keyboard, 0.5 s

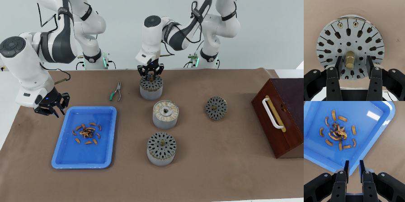R -370 662 419, 0 100 1, -84 0 -55, 21. L 12 747 714, -1 100 3, -99 0 -14, 45. Camera 865, 2 80 60, 100 -3 0

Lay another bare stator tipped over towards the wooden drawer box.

R> x1 L> d1 x1
